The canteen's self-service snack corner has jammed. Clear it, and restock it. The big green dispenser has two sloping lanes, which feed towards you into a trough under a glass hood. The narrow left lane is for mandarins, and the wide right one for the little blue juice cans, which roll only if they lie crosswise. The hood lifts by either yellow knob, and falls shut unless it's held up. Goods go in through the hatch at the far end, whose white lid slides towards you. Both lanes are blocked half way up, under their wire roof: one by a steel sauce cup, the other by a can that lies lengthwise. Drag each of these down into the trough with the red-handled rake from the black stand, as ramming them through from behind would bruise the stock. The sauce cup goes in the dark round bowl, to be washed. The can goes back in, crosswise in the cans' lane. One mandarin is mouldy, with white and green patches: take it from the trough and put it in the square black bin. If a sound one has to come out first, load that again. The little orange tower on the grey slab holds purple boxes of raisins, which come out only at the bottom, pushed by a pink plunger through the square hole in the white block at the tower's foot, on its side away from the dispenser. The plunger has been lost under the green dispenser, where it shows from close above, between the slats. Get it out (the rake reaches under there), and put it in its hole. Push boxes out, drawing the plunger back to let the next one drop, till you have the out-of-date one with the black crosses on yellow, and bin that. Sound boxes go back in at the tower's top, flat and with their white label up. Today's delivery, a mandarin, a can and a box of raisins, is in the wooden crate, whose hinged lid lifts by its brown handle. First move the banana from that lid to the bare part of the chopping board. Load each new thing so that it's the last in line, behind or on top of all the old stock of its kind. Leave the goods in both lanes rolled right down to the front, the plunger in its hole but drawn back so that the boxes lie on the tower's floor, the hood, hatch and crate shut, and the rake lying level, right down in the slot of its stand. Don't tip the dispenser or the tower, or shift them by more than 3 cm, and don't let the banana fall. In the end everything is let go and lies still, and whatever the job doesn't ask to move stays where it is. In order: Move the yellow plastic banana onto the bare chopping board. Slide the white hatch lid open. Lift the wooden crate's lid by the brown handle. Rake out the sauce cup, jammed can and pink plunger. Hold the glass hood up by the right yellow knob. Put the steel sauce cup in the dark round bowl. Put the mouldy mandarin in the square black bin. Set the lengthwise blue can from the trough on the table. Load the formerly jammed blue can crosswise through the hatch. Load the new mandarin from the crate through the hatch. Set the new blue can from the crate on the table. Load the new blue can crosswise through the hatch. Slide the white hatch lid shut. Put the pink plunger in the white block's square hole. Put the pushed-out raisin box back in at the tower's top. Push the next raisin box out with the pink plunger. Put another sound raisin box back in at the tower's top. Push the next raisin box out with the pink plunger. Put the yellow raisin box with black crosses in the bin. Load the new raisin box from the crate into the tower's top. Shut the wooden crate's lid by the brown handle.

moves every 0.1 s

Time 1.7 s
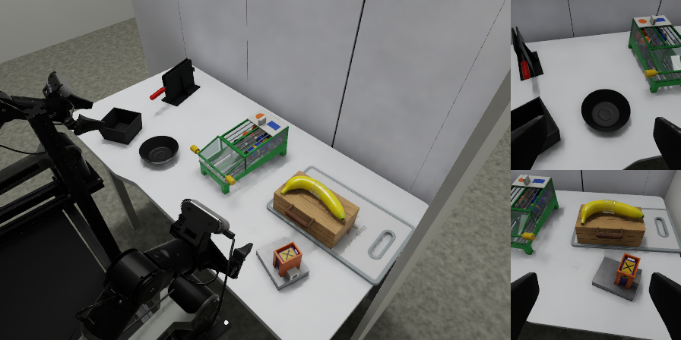C547 R488648347550550571581503441100 L390653448572550548555501417100

R502501502499501503495 L502500500498502502495
R504501504497502506495 L505501501496504503495
R508503508494504511490 L511501501492507508492
R511504512491505516490 L516501502489509511494
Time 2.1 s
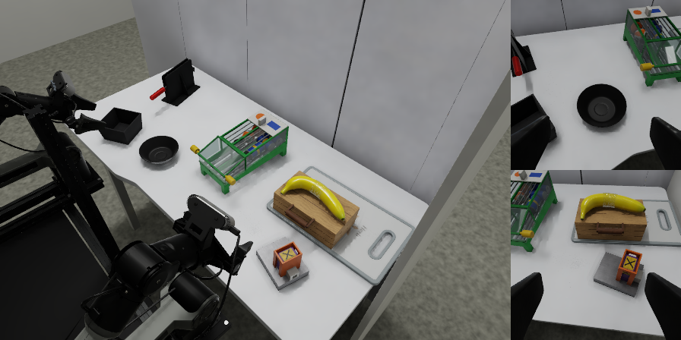C547 R490649349547556568579506440090 L392654448571557541551499414092

R514505514490507519490 L521500503488511514500
R516506516490509520490 L525501503487511515500
R517507516490511520490 L531501505489510516500
R518507517490511519490 L536502505490509517500
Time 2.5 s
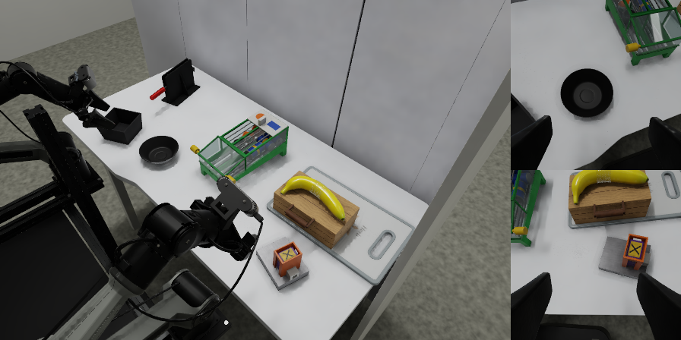C547 R494650354539573557570516431075 L400655449563575522539494408091

R518507517491512517490 L541501506493506515500
R518507518491513517490 L545500508496504514500
R514505514494510513493 L536499507499502509500
R514504512494510510500 L537500507500500507500
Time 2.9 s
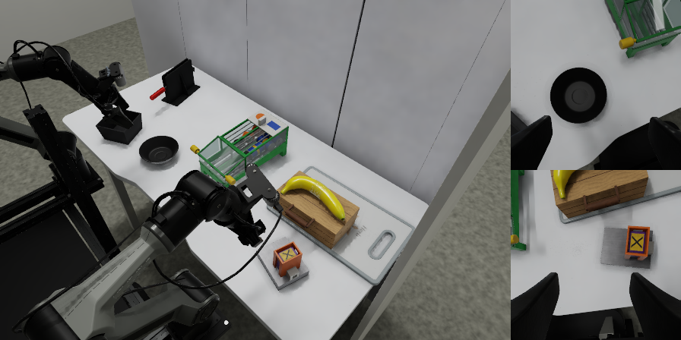C547 R500652360531583546558521421063 L412656451550585514535494407091

R514505512494509509500 L540501506501499507500
R515505513495511510500 L543502507501498507500
R515505514495511510500 L545502507502498504500
R516506514495512509500 L546502507503497503500
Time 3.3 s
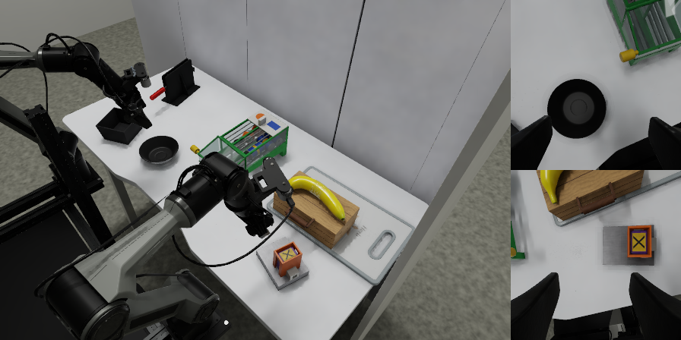C547 R504653365527588538546523414063 L424657453541590515537499407091

R517506515495513509500 L548502506504496502500
R512505510496509507500 L536500504503497501500
R513505510496509506500 L536500504503496499500
R514506512496510506500 L539501505504496498500
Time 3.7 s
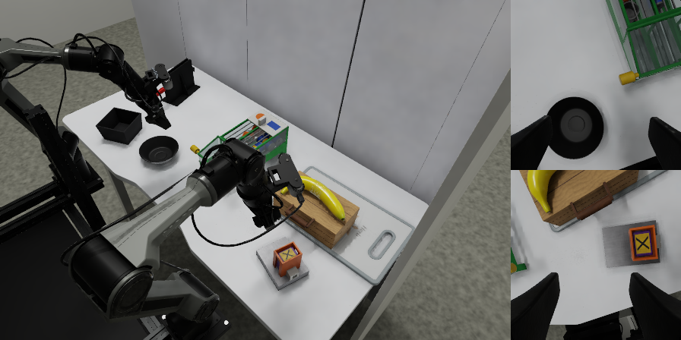C547 R508655370523592532534523409063 L436658454538590520541503409091

R517506515496513507500 L546502506505495498500
R514505510496510505500 L536502504504496498500
R514506510496511505500 L536501504504496497500
R515506512496512505500 L540501504504495495500
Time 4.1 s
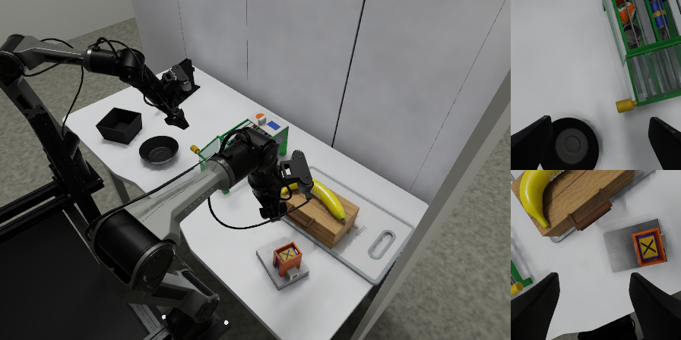C547 R513657375521594527521522405063 L447660456537589526546507412091

R518507515497514506500 L547502505504495494500
R514506510497510504500 L536501503503496495500
R514506511497510504500 L536501503503496495500
R516507513497512504500 L540501503504495494500
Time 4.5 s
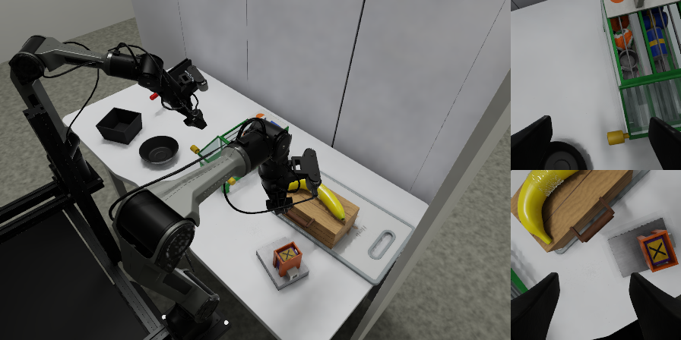C547 R517658380519595523507522403063 L459661458539587532552508415091

R519507516498515504500 L546501504504494492500
R514506510498511503500 L535501503503496493500
R514506511498511503500 L536501503503496493500
R516506513498512503500 L540500503503496492500
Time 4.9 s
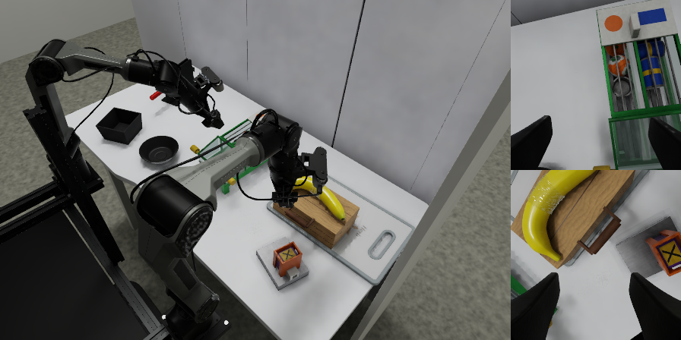C547 R522660385519596520493521403063 L471662460542583537557508418091

R519508516498515503500 L547501503504495490500
R515507510498511502500 L535501502503496492500
R515507510498512502500 L536501502502496491500
R517507512499513502500 L540500502502496490500
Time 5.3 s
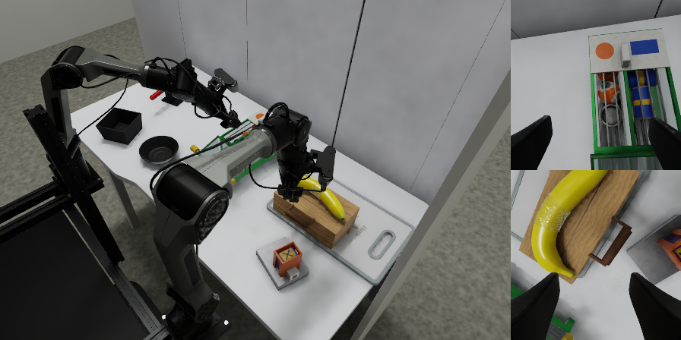C547 R527662390519597517479521405063 L482663462546578543563506422091

R520507516499515502500 L546500503503495488500
R523509520500518502500 L542501502503496489500
R524509521500519502500 L534500501502497490500
R520508516500516502500 L524499499501498493500
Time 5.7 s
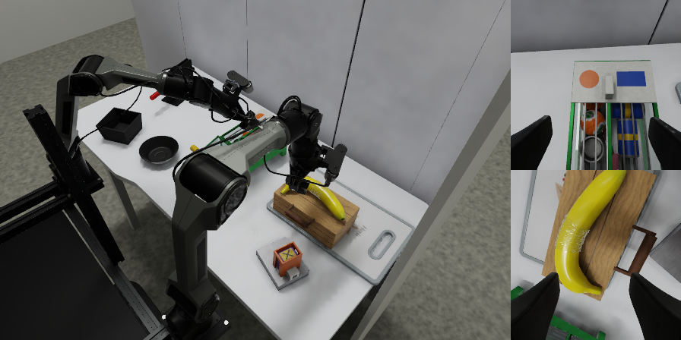C547 R534664398520597516460523411063 L494665464551572547567501426091

R517507512500514501500 L515498498501500495500
R515507510500512501500 L509498497501501497500
R514506509500511501500 L506498497
R512506507499509501500 L505498497
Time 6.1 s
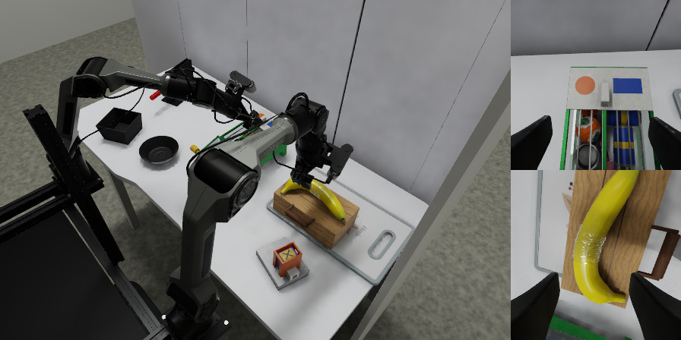C547 R539665403522596515449524418063 L496665464552570548568500426091

R510505505499508501500 L505499496
R508504502498506500500 L505499496
R507504501498505500500 L505498497
R507504501499505500500 L504498497
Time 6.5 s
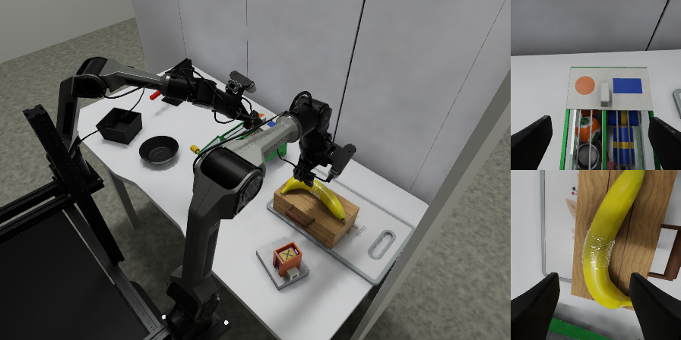C547 R541666405523596514443525422063 L496665464552570548568500426091

R508504502499505501500 L504498497
R508504503499505501500 L504498497
R506504501498503501500 L504499497
R503504498 L504499497
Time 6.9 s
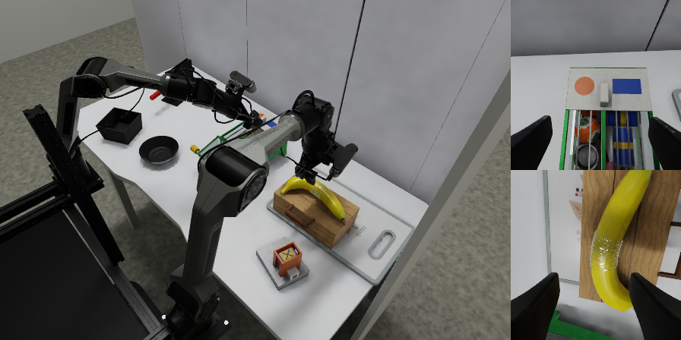C547 R543667407523596514440526424063 L496664464552570548567500426091

R501503496 L504499497
R501502496 L503499497
R501502496 L503499497
R501503496 L503499497
R502503496 L503499498
R502502496 L503499498
R502502497 L503499498
R501502497 L503499498
R501503497 L503499498
R501503496 L502500498
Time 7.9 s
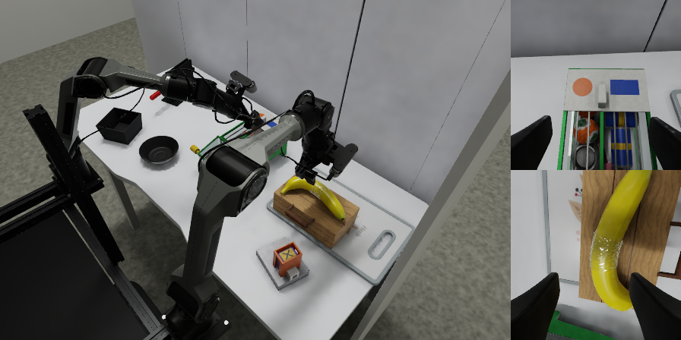C547 R543667407523596514440525424063 L497664463553570548567500426091

R502503496 L502500498
R502503496
R502503496
R501503496
R501503496
R501502497
R501502497
R501505497497503499500
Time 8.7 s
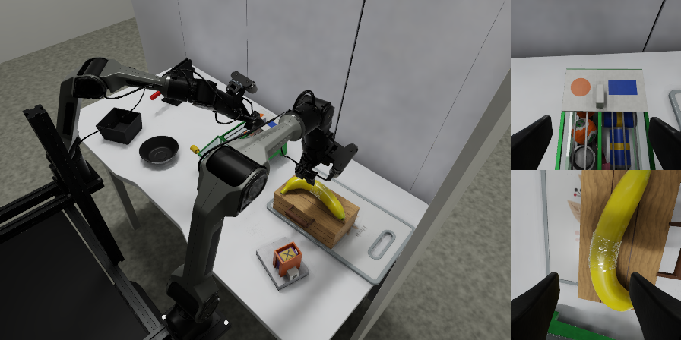C547 R543667407523596514440525424063 L497664463554570548567500426091

R502509496496506499500
R503516495494511497500
R501523494492514497500
R501528495492512497500
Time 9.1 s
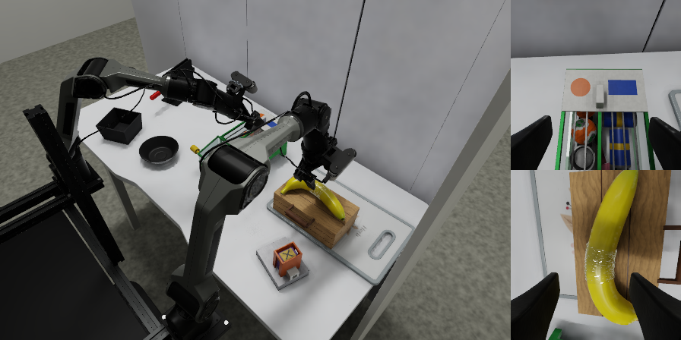C547 R544671405526596505431522431063 L497664463554570548567500426091

R503531496494510497500
R506531497496505498500
R507531499498502499500
R506525500
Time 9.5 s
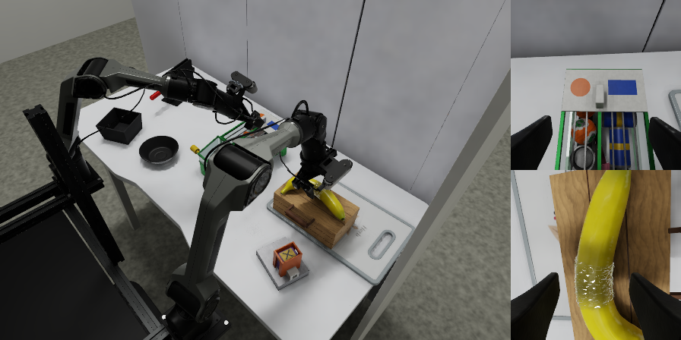C547 R545680405528596500427521435063 L497664463554570548567500426091

R506519499
R504512498
R503507497
R501505497499500499495
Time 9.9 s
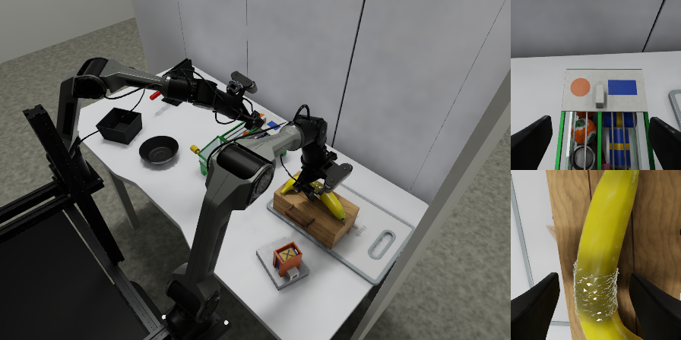C547 R546683405528596500427521435063 L497664463554570548567500426091

R501504497499500500495
R501504497499500500490
R501503497499500500490
R501503498499500500490
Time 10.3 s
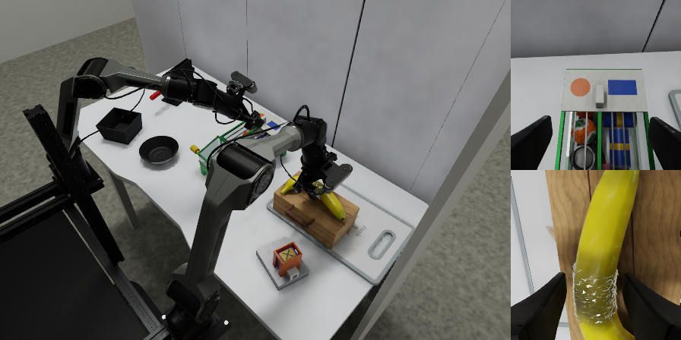C547 R546683405529596500428521434049 L497664463554570548567500426091

R501503498499500500490
R501503498499500500490
R501503498499500500490
R500503498499500500490
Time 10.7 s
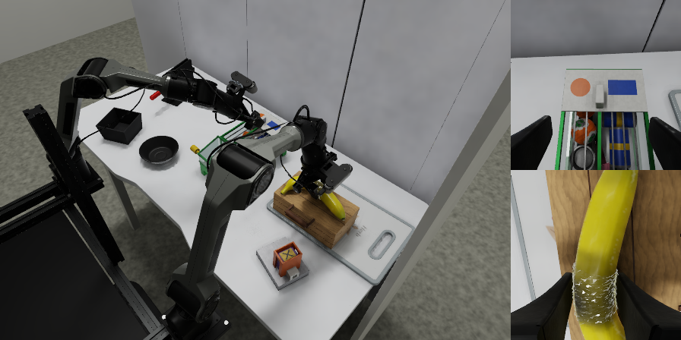C547 R546683405529596500428522434037 L497664463554570548567500426091

R500503498499500500490
R500503498499500500490
R500503498499499500495
R500503498499499500495
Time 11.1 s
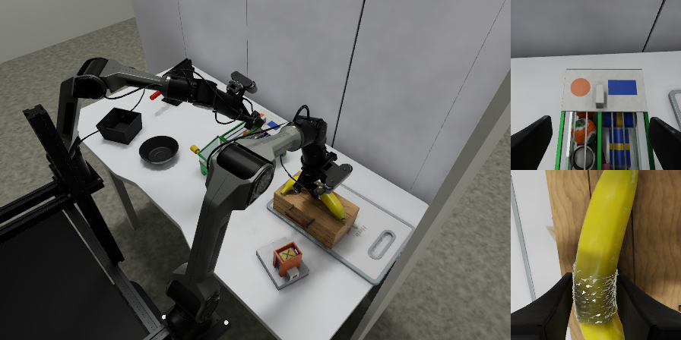C547 R546683405529596500428522434036 L497664463554570548567500426091

R500499498499500500495
R500494498499500500505
R500486498
R501477499
R501475499
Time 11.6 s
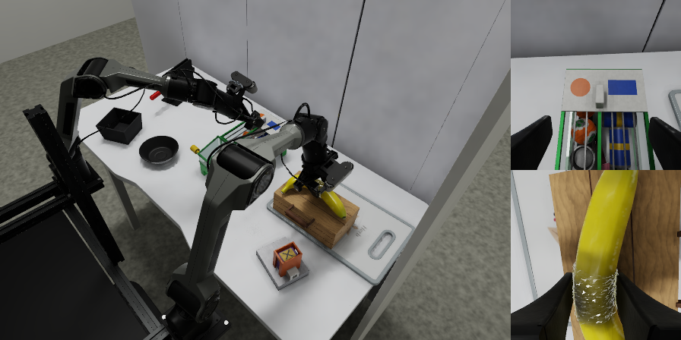C547 R546681405529596499427521435036 L497664463554570548567500426091

R500476499
R500482499
R499486499
R499490500
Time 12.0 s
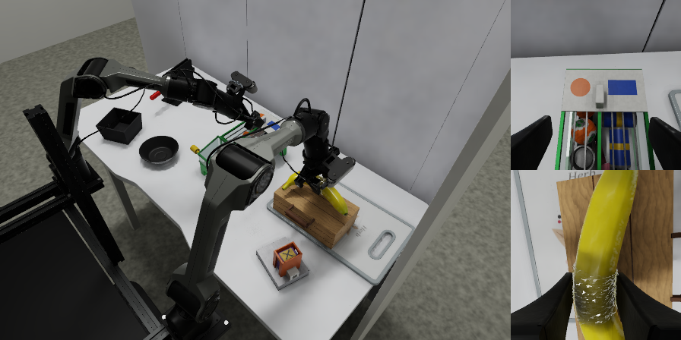C547 R547678405529596498427521434036 L497664463554570548567500426091

R499491500
R500491500
R500491500
R499491500
R499491501
R499491501
R499491500
R500491500
R500491500
R499491500
R501490499501496500500
R503490498500493501500
R507489496500486502500
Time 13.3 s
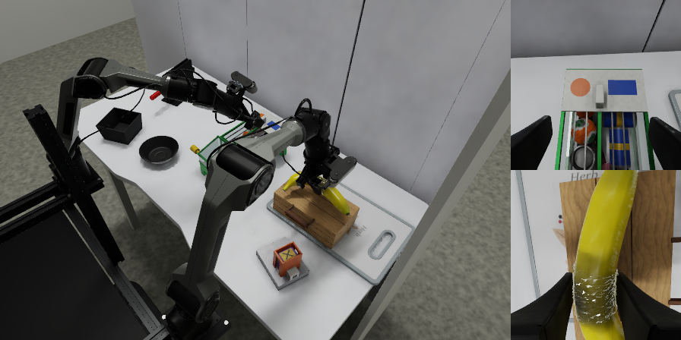C547 R547678404528596499431520431036 L497664463554570548567500426091

R510488494500481502500
R512487492500477502500
R513486492500476502500
R513484493501475501500
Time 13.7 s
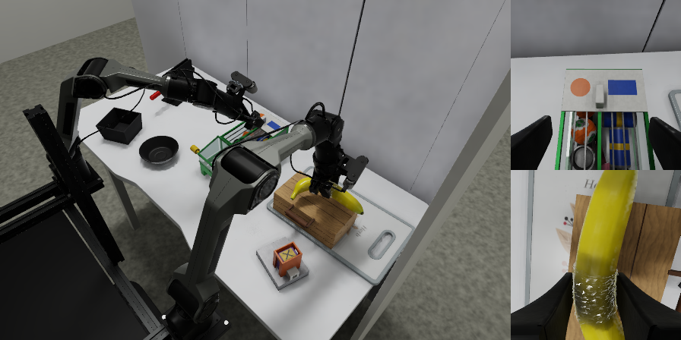C547 R552677401524597503448516416036 L497664463554570548567500426091

R513483494501474501500
R513484493501474500500
R513484493502474500500
R513486493502474499500
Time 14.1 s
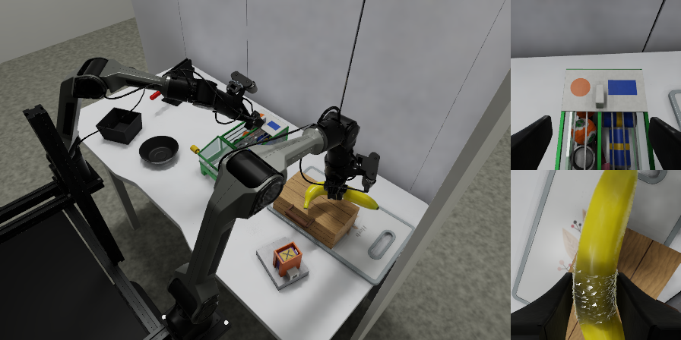C547 R556674398521597510473515405036 L497664463554570548567500426091

R513486493502474499500
R513487493502474498500
R513488493502474498500
R513492493502474498500
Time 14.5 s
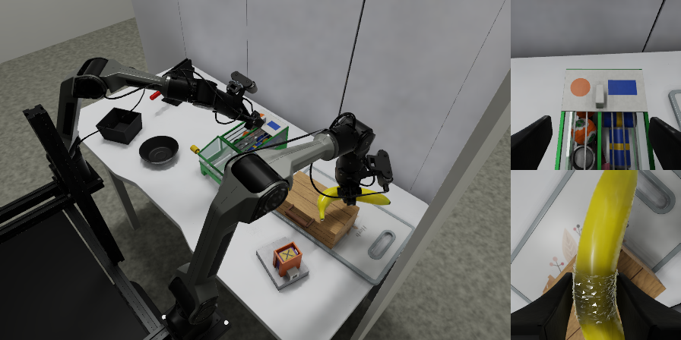C547 R561672394518597516500516401036 L497664463554570548567500426091

R513494493502474498500
R514498493502474498500
R514501493501474498500
R514504493501474498500
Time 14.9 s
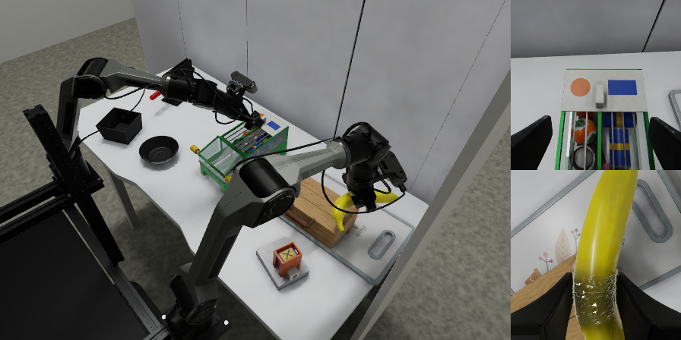C547 R566673390515597521528516405036 L497664463554570548567500426091

R514506493502474498500
R515509492502474498500
R515511492503474498500
R516515491503474498500
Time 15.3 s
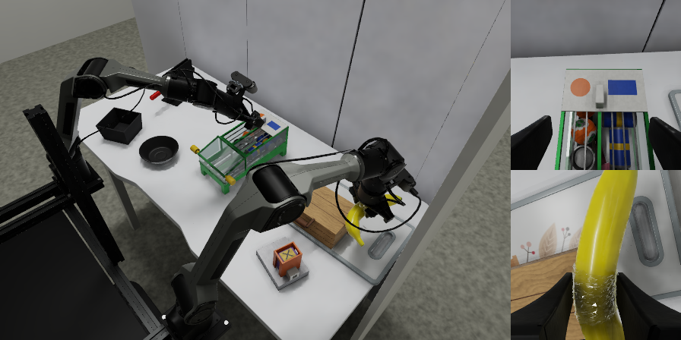C547 R571678386509596525553517417036 L497664463554570548567500426091

R516518491503474498500
R513525494503477500500
R511530496502482502500
R506521500502488502500
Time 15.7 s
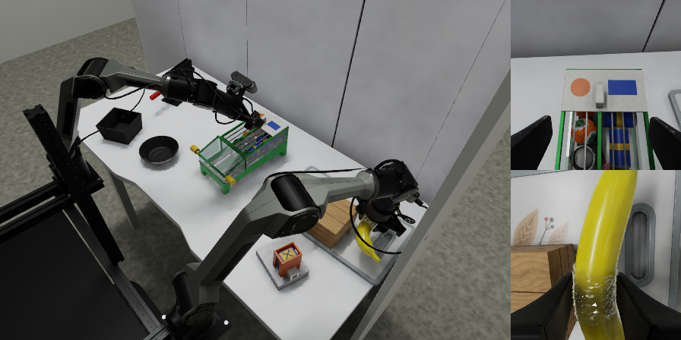C547 R575689382501596528570519431036 L497664463554570548567500426091

R503519503502494502500
R502516504502497501500
R502515505
R502514505
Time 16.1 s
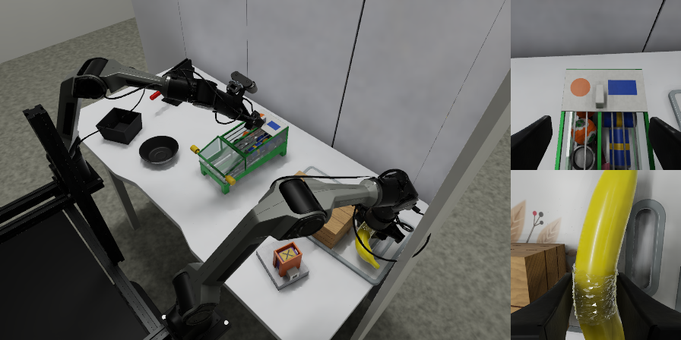C547 R575695382498596527572521434036 L497664463554570548567500426091

R501513504
R501511504
R501509504
R501507504
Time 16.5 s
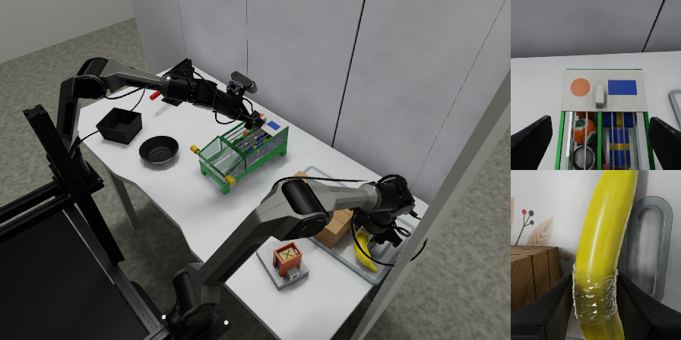C547 R575699382498596527572521434036 L497664463554570548567500426091

R501506504
R501506504
R501506504
R501503504
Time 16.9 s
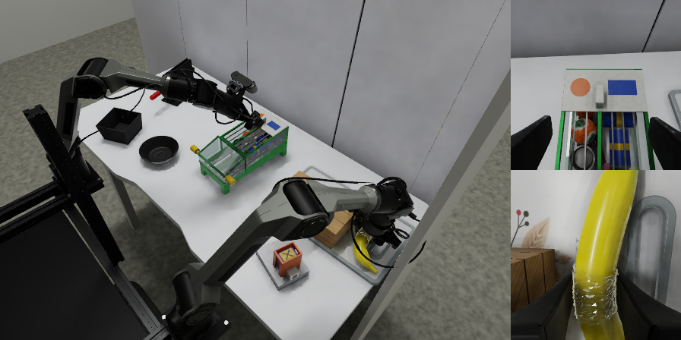C547 R576701382498596528572521434036 L497664463554570548567500426091

R500502503
R500502503
R500502503
R500502503
R499502503
R500502503
R500502503
R500502503
R500502503
R500502503
R499502502
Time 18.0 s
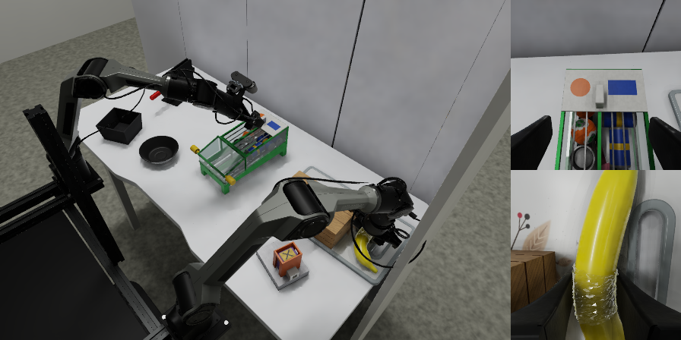C547 R576701383499596529573521434036 L497664463554570548567500426091

R499502501
R499502501
R499502501
R499502500
R499502500
R499502501
R499502501
R499502500500499501514
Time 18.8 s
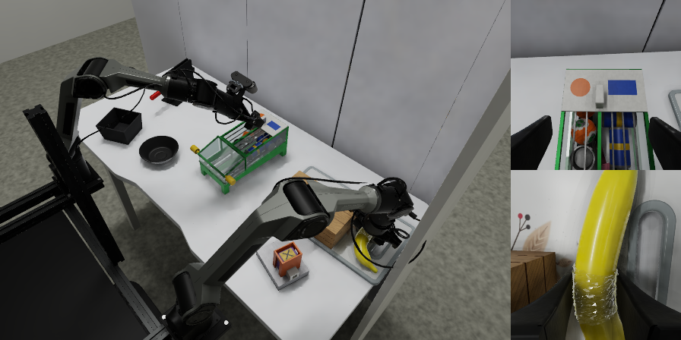C547 R576702383499596529573521434039 L497664463554570548567500426091

R499502500500499501514
R499501501500500501509
R500497501
R500495501
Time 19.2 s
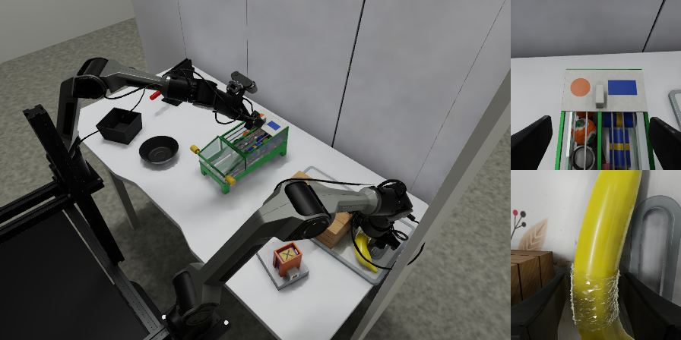C547 R576703382497596529573522435049 L497664463554570548567500426091

R500495501
R500486501
R500477501
R500458501501501498500
R500441501502502496500
R495440501502508495495
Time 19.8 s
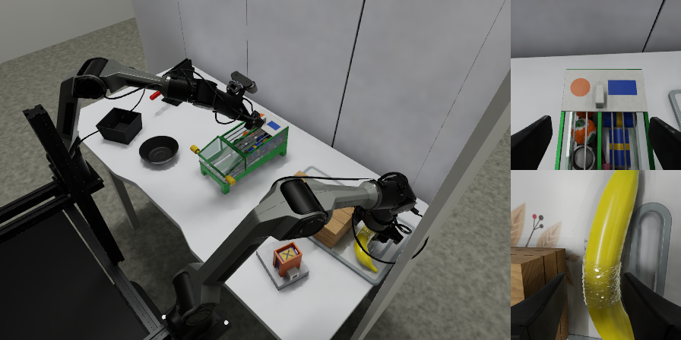C547 R576694383499595530572522434049 L497664463554570548567500426091

R490448501501513496495
R482465501501519499490
R476477503501521501490
R475482504501523501492
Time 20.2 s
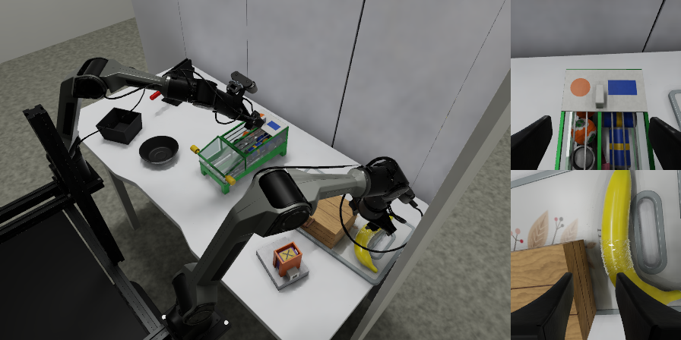C547 R569684383504595530557523421036 L497664463554570548567500426091

R476482504502524500500
R476481503503524499500
R477481502504525499500
R476481502504524499500
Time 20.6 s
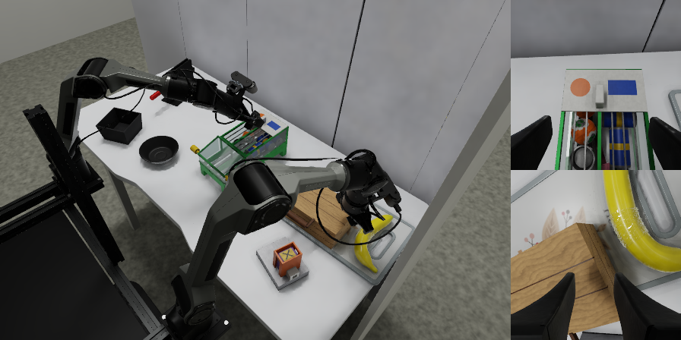C547 R562681384510595530536525410034 L497664463554570548567500426091

R476482502505524499500
R475484501505524499500
R475485501506524499500
R475486500507523500500
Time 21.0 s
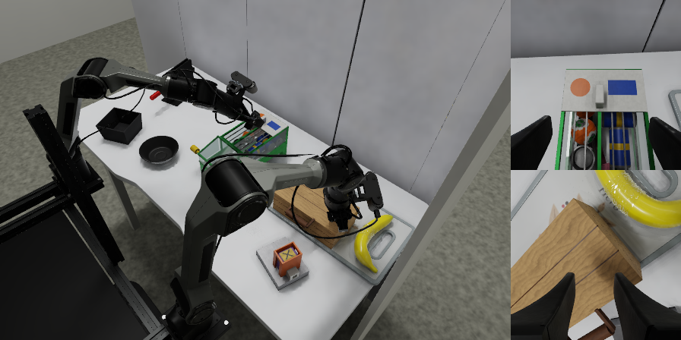C547 R552678384518594530506530405034 L497664463554570548567500426091

R475487500508523500500
R474489500508523500500
R473490499508523500500
R473493499509523501500
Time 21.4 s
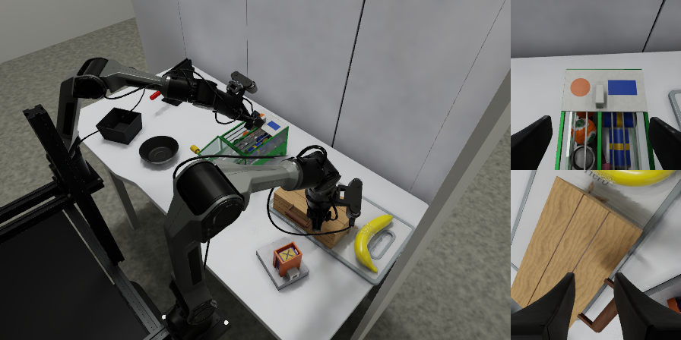C547 R542677384524592532481536409034 L497664463554570548567500426091

R474494498509522501500
R474497498510522502500
R475498498509520502500
R482498499507515501500
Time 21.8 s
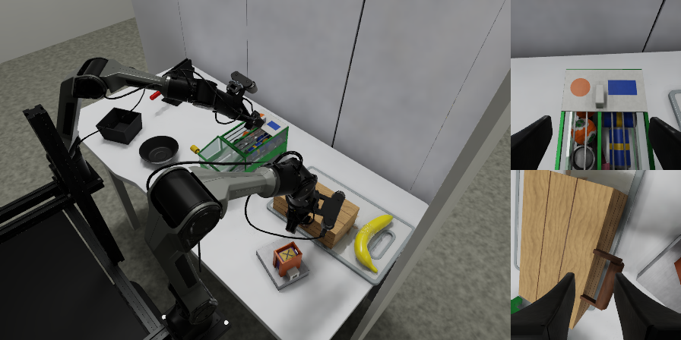C547 R533678383528590533458543420034 L497664463554570548567500426091

R486498499506512501500
R488498499505510501500
R489498499505509501500
R490498499504507500500
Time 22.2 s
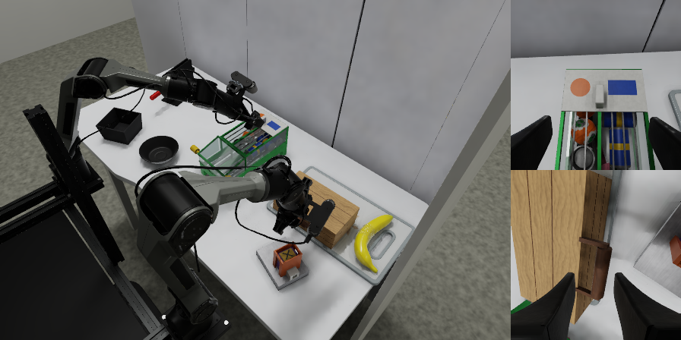C547 R529679382529589534448545427034 L497664463554570548567500426091

R492498499504506500500
R495496500503504499500
R495496500503504499500
R494497500503504499500
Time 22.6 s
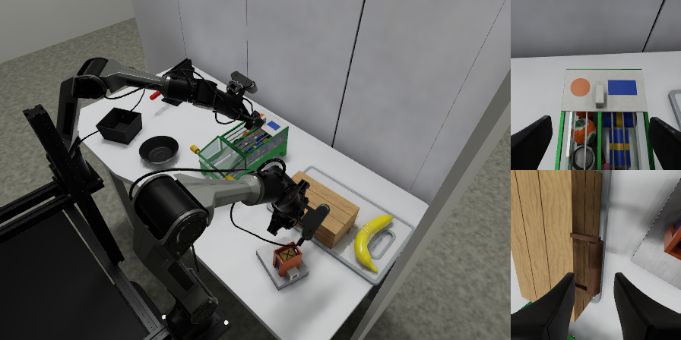C547 R527680382530589535443546432034 L497664463554570548567500426091

R493498500503504500500
R495498500502503500500
R498496500
R500495501
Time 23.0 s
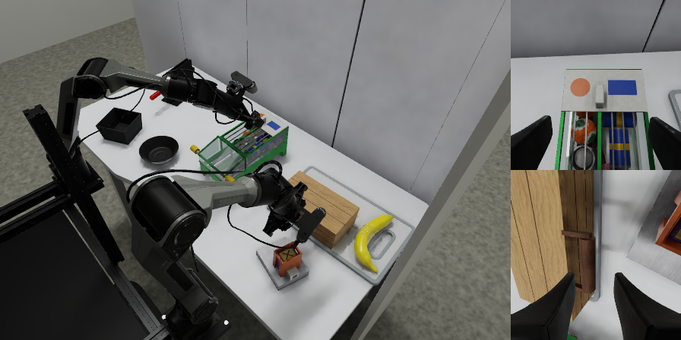C547 R525681382530589535440545434034 L497664463554570548567500426091

R500494501
R500494501
R500494501
R500494501
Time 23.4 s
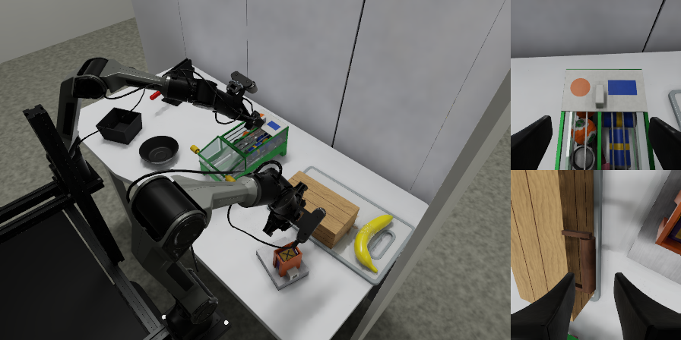C547 R525681382530589535440546435034 L497664463554570548567500426091

R500494501
R500496500
R500497500
hold
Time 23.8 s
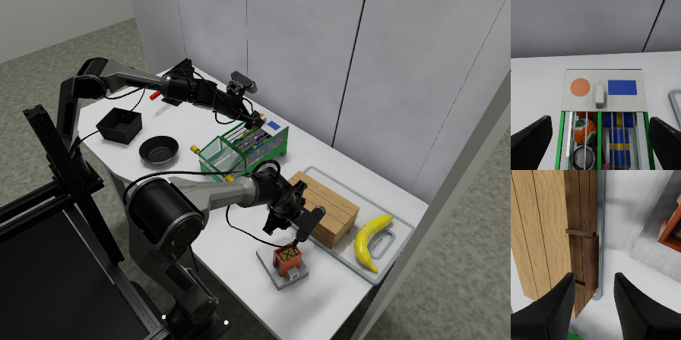C547 R525680382531588535440547435034 L497664463554570548567500426091

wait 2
L504504504500500500495
L508508507500500500495
L514515513500500500492
L519520518500500500492
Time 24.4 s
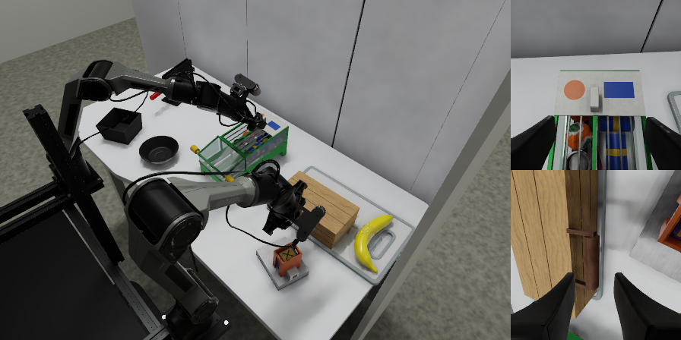C547 R525679382531588536441547435034 L501667464554569547566499425082

L519520521500500500492
L518519521500500500492
L513514516500500500492
L510510512499500500492
